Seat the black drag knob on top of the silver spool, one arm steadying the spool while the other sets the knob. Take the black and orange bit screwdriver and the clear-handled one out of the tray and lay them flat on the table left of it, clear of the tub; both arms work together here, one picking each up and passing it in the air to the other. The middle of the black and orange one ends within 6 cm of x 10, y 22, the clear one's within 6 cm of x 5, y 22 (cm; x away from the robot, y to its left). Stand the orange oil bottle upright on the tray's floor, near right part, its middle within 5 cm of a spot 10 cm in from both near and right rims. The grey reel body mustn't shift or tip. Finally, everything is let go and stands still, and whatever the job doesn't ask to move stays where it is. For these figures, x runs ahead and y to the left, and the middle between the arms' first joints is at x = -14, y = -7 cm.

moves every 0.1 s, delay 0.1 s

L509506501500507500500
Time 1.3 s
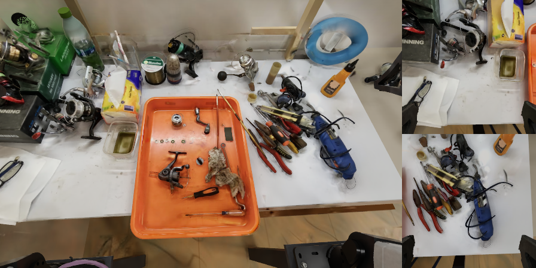C562 R591565311499589545600499503090 L413564300497588548600500505090

L518511503500514500500
L528517504500521499491
L535516505502526499491
L538514505504528498490
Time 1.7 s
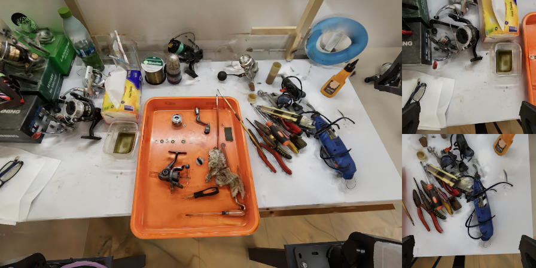C562 R591565311499589545600499503090 L417569300503589545600500493084

L538513506505529498495
L538512506505529498493
L539513506505529498495
L539514506504530498492
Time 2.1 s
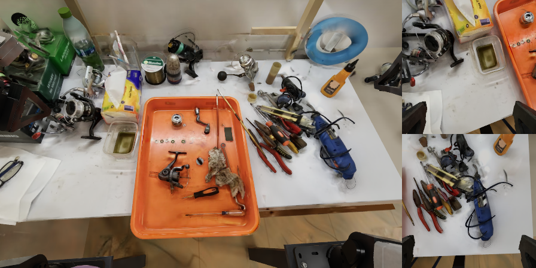C562 R591565311499589545600499503090 L429576302518589543593498464072

L539515506503530497495
L539517507503530497492
L539519506502530497495
L539520505502530497492
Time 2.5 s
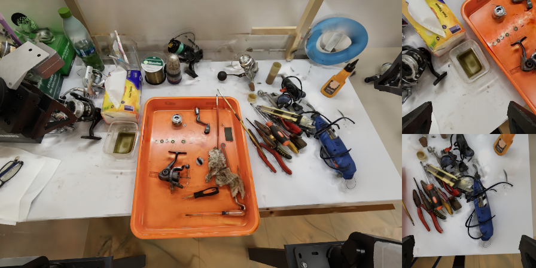C562 R591565311499589545600499503090 L438581303529588538581498442064

L539519505502530497495
L539519505502530497492
L540519504502530496495
L539519503501530496492
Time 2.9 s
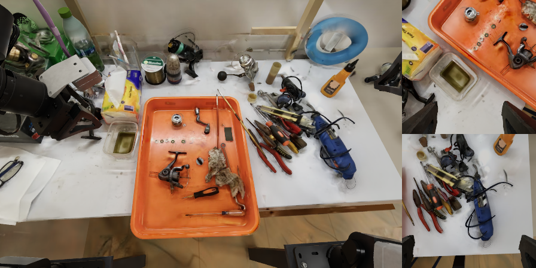C562 R591565311499589545600499503090 L449588306539588528562498421054

L539519502501530496495
L539519501501530496492
L539516502502530495495
L539513504502529495492
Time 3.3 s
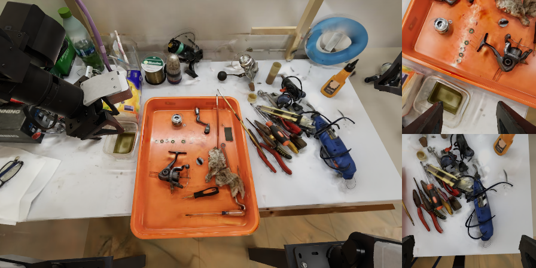C562 R591565311499589545600499503090 L459596307546588514537496407044

L539511505503529495495
L540511504502529495492
L539512502501530495495
L538513501500530495492
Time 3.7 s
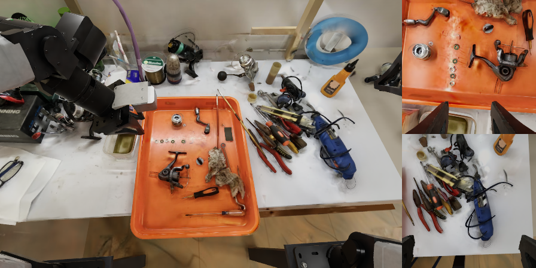C562 R591565311499589545600499503090 L470603309550587502510497401035

L537514500500530495495
L536515496498530495492
L536516494497529495495
L533517491496529496493
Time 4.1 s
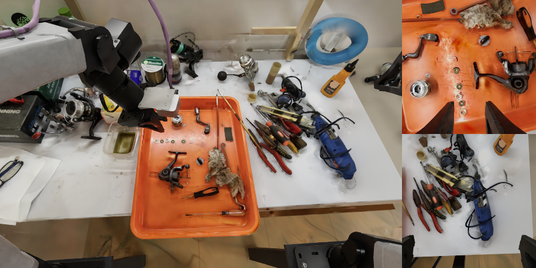C562 R591565311499589545600499503090 L481609313550586490481500402025

L531518488496529496495
L527520485495529497494
L524522483495529497500
L515514483494521498500
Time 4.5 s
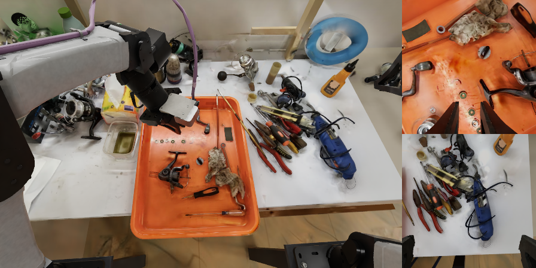C562 R591565311499589545600499503090 L491616315546586478454502411017

L511514481494519498500
L508512481494518498500
L509513482494518499500
L507512483493514499500
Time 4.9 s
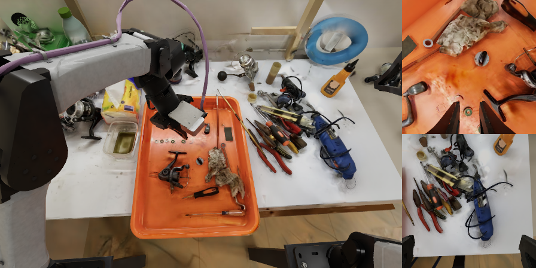C562 R591565311499589545600499503090 L496622313542585469436503423016

L504510482493512500500
L501508483493510500500
L501507484493509501500
L502508484493509501500
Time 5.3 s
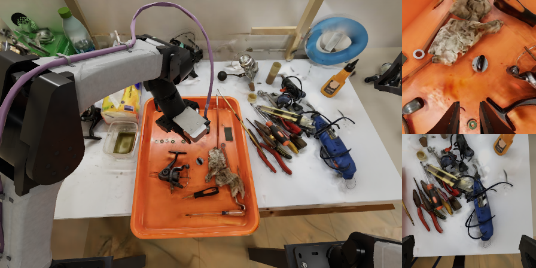C562 R591565311499589545600499503090 L498625312540585465430504429016

L501509483493509502500
L501509483493508502500
L499508484493507502500
L498505486493505502500
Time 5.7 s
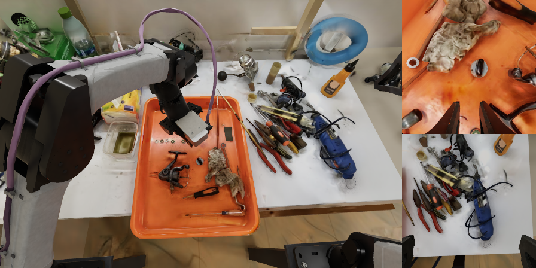C562 R591565311499589545600499503090 L499628311538585462425504434016

L497502488494504502500
L497501488494503502500
L497501488493502503500
L497500488493501503500
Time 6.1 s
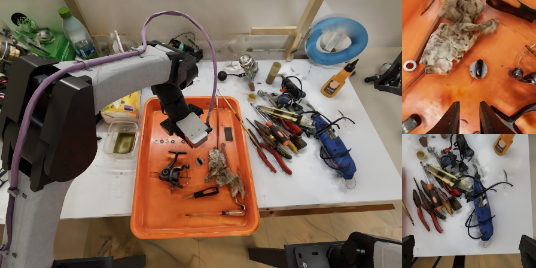C562 R591565311499589545600499503090 L499628311537584461423505437016

L497501489494501503500
L497500490495501502500
L498500493496500501500
L499499496
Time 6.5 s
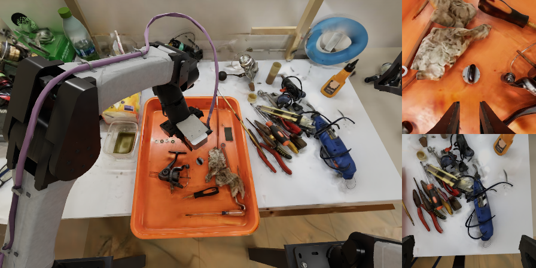C562 R591565311499589545600499503090 L499629308534584457422500437016

hold
hold
hold
hold
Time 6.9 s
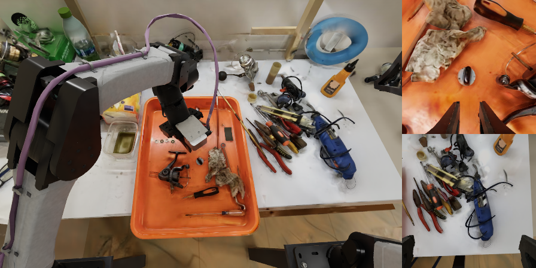C562 R591565311499589545600499503090 L498629307534583456422498438016

hold
hold
hold
hold
hold
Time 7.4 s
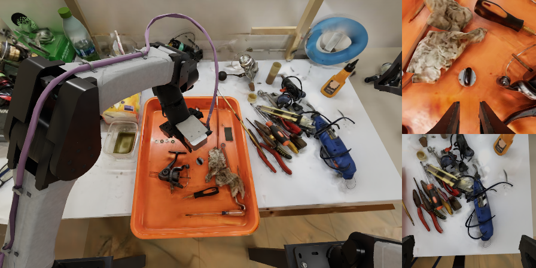C562 R591565311499589545600499503090 L499629307534583455422499437016

L505505496
L509510491
L512514487
L513513486
L512509492
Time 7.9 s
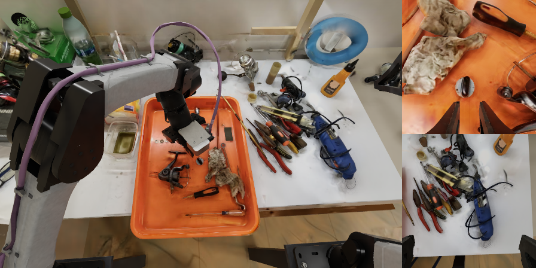C562 R591565311499589545600499503090 L501633303533582453421497438016

L509506497503499499500
L506505500503498499500
L504503501503499499500
L503503500
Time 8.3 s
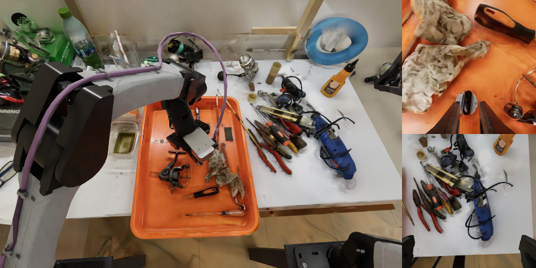C562 R591565311499589545600499503090 L503635302533582454421497438016

L503504500
L503506499
L503507499
L502505500
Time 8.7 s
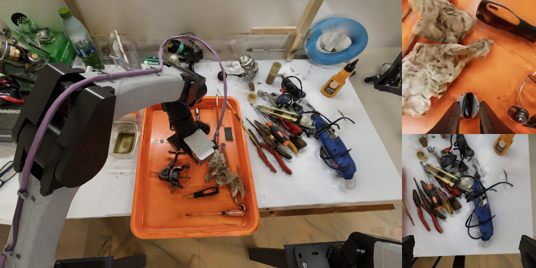C562 R591565311499589545600499503090 L503637302534583455421498438016

L501504500
L501503500
L501503499
L501503499
L500503499
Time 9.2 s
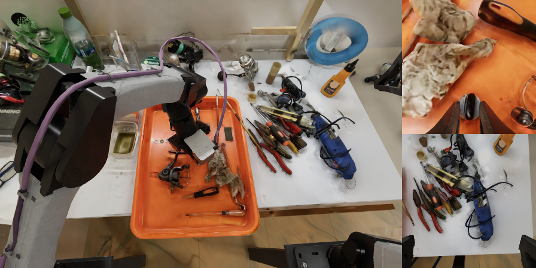C562 R591565311499589545600499503090 L504637302534583455422499438016

L500503500
L499503500
L499503501
L499503501
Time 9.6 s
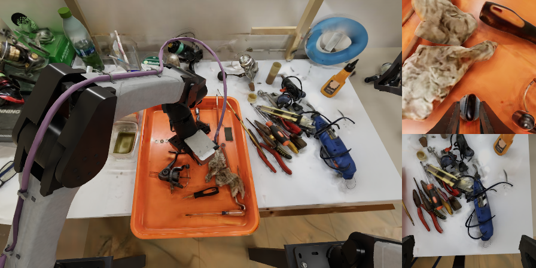C562 R591565311499589545600499503090 L504637302535582455422499437016

L499501501
L499499502
R490506502501497501500 L499499502
R480512505502493502500
R470518508504489503495 L499499502502500501495
R463518511506487504495 L499499502502500501495
R461515513508487504500 L499500501502500501495
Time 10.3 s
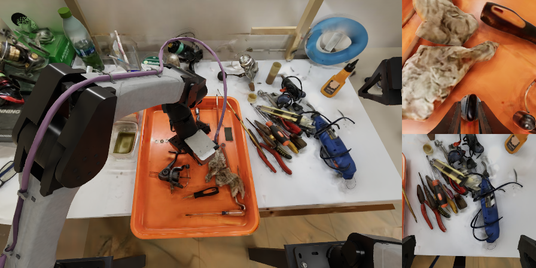C562 R585571311495590543599501511086 L504637302536582455422499437013

R460514515509487505495 L498500501502501501495
R460514516510487506495 L498500501502501501495
R460514516510487506500 L499500502502501501495
R471506514508492505500 L499500502502501501495
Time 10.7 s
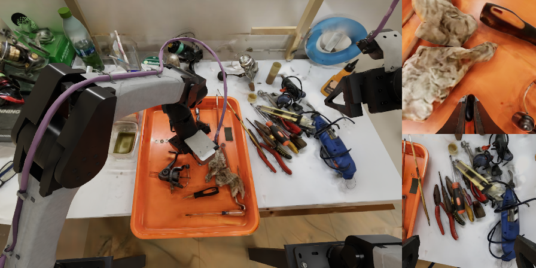C562 R573579313485588545596503526081 L504637301536582455422499437007

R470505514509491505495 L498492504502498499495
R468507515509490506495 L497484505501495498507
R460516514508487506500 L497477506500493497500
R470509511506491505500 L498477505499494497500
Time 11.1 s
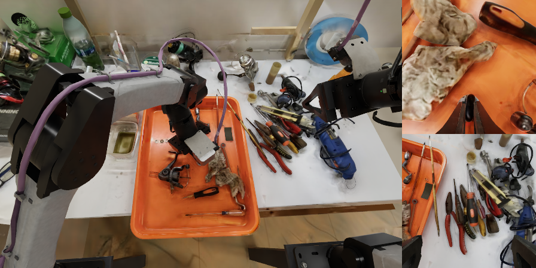C562 R564584316477585547593505537076 L504637301535583456423499437007

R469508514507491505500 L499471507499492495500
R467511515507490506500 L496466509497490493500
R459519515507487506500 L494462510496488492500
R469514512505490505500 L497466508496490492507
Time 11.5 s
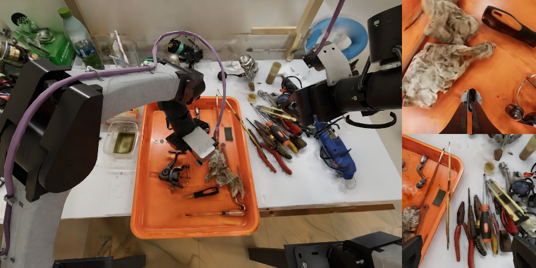C562 R555589318469582548588506547076 L503633303538583459426501433004

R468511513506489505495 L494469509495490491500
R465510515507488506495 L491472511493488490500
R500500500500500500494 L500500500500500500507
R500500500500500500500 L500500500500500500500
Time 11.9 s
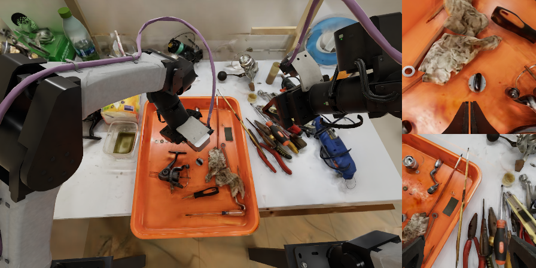C562 R546594320462580546583508555071 L500628308544582463432503427001

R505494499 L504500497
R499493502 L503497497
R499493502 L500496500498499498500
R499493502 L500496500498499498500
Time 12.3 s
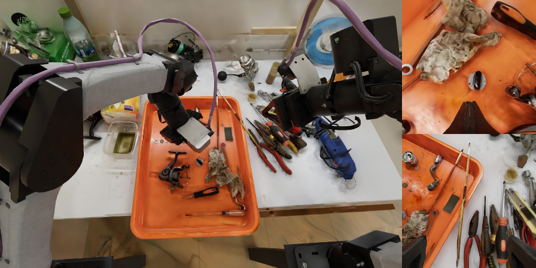C562 R547595320463581545583508555069 L500629307542583464431503428000

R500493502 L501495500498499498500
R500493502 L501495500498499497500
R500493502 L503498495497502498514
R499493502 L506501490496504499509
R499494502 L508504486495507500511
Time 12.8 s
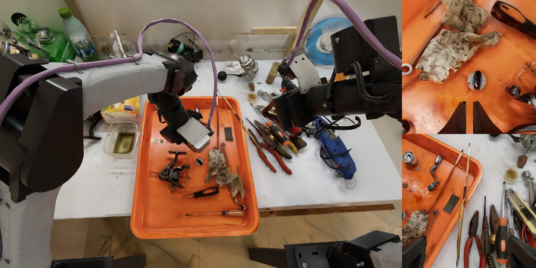C562 R547595320463581546583508555069 L500629307541583464431503428008

R499496502 L509508485495508500505
R500498501 L508508486495507500500
L505509487496506500500
L504508491496504500500
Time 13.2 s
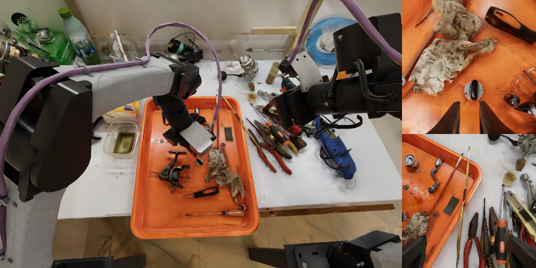C562 R547593320462580547583507555069 L502631304539583460427501432016

L503509493497503500500
L503512493497502500500
L503512494497502500500
L503514494497502500500
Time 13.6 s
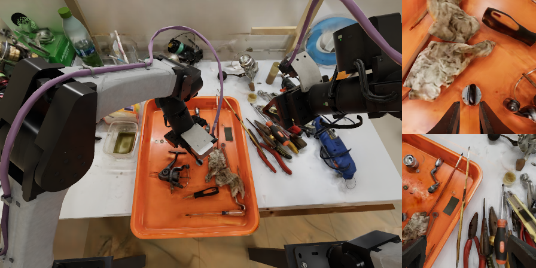C562 R547593320462580547583507555069 L502632303538583459426501433016

L502516494497501500500
L503517494497501500500
L502514494
L503511495
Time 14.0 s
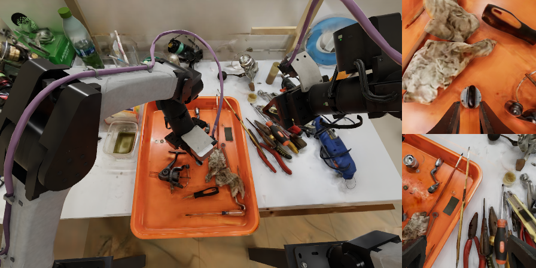C562 R547593320462580547583507555069 L502634303538583458426500433016

L502509495
L502509495
L502509495
L502508495
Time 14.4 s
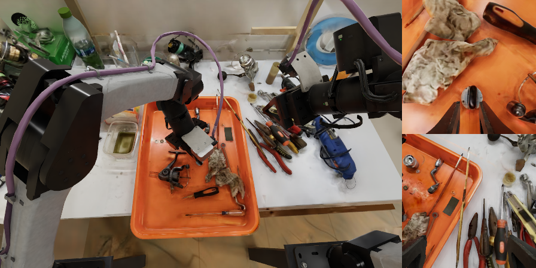C562 R547593320462580547583507555069 L503634303538583459426501433016

L502507495
L502503497
L502500498
hold
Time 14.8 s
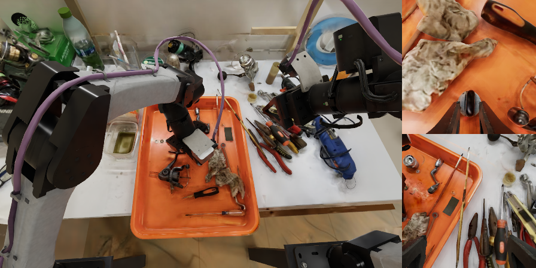C562 R547593320462580547583507555069 L503636302537582456425499434016

hold
hold
hold
L501500498501501500500
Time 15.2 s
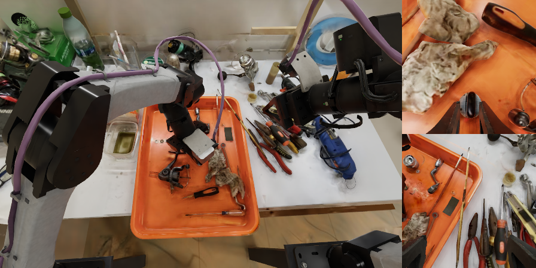C562 R547593320462580547583507555069 L503636302538582456425499434016

L502500496502502501500
L502500497
L501499500
L499500502
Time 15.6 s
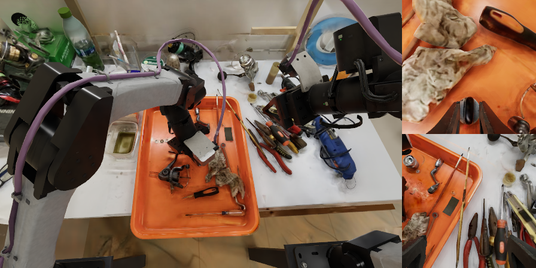C562 R547593320462580547583507555069 L504637300537581455424499435016

L498501502
L498500503
L498500503
L498500503
L498500503
L498500503
L498500503
L498500503
L498500502
L498500502
L498500502
L498500502
L499500502
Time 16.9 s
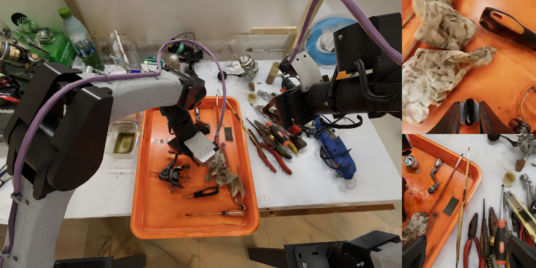C562 R547593320462580547583507555069 L504637300537582456424499435016

L499499502
L499500502
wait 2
L500499501
L500498501
L501498501500500499495
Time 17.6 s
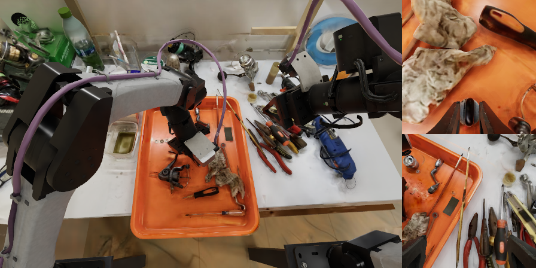C562 R547593320462580547583507555069 L504637300537582456424499435016

L501498501500499499495
L501498500500499499495
L501498499499500500495
L501498499499500499495
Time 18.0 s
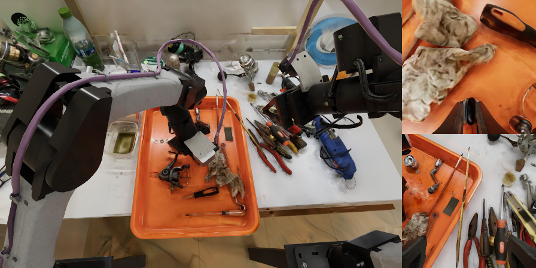C562 R547593320462580547583507555069 L504637301536583457424500435007

L501498500499499499495
L501499500499499499495
L501499499499500500495
L501499499499500500507
hold
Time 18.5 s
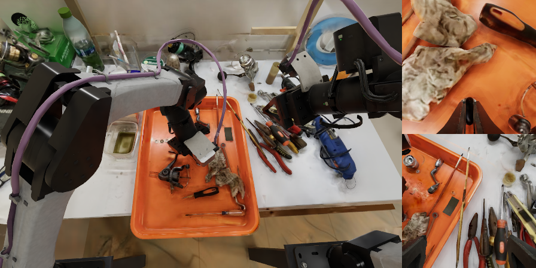C562 R547593320462580547583507555069 L504637301536583457424500435006

hold
hold
hold
hold
hold
